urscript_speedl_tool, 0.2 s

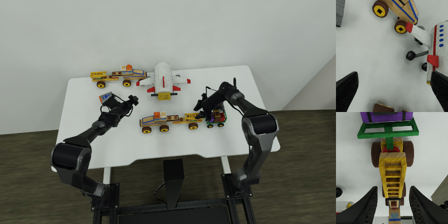R 144 889 501, -51 86 -4, 6 -1 -100, 42. L -207 861 542, 19 64 75, 73 -60 33, 98. Camera 1007, -1 87 50, 100 1 0

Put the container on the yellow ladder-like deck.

speedl(in_tool([0.000, 0.000, 0.000, 0.00, 0.00, 0.00]), a=5) # right
rq_move(145) # right
speedl(in_tool([-0.001, -0.066, 0.026, 0.10, 0.14, 0.19]), a=5) # left
rq_move(3) # left
